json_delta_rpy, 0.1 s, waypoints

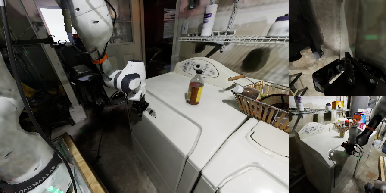R 461 -15 -98, 0 0 -100, 96 -27 0, 0. Camera 112 -386 356, 62 58 -52, 66 -75 -4

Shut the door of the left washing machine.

{"arm": {"position": {"x": 6.2, "y": -7.2, "z": 1.6}, "rotation": {"roll": -0.2, "pitch": 0.3, "yaw": -0.3}}}
